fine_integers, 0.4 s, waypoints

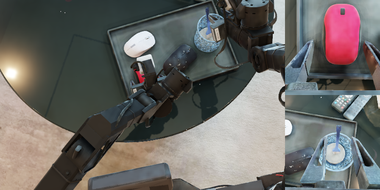R 482 -284 183, 74 20 -64, 27 -96 1, 34. L 383 -67 34, 60 8 -79, 10 -99 -3, 72. Camera 100 -3 1081, 22 -4 -97, -20 -98 0
48205,-28438,18321,-27234,-3754,-12817,3399,38259,-6695,3380,-29154,-1275,-9870,7208

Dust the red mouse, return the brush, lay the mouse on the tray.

48208,-28401,18311,-27128,-3796,-12870,3484,35611,-7184,11880,-29359,-1368,-10192,7164
